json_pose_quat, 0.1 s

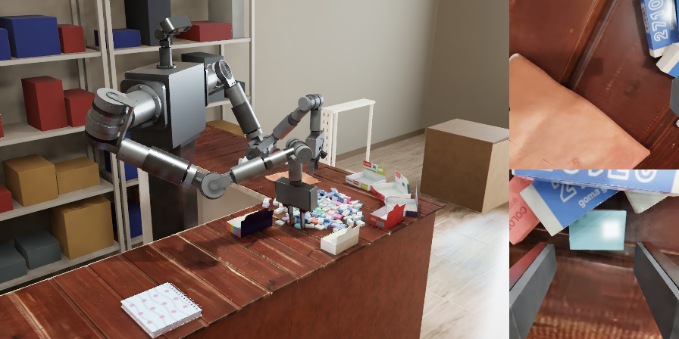R 493 4 22, 3 11 -99, 95 -32 -1, 39. L 454 411 79, 0 -2 -100, -1 -100 2, 80. Camera 934 -1681 858, -32 88 -34, 94 34 0
{"right": {"position": [0.493, 0.004, 0.022], "rotation": [0.035, -0.812, -0.581, -0.042], "gripper": 0.039}, "left": {"position": [0.454, 0.411, 0.079], "rotation": [0.008, 1.000, -0.005, 0.000], "gripper": 0.080}}

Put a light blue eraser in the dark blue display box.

{"right": {"position": [0.493, 0.003, 0.017], "rotation": [0.032, -0.813, -0.580, -0.041]}, "left": {"position": [0.455, 0.409, 0.081]}}
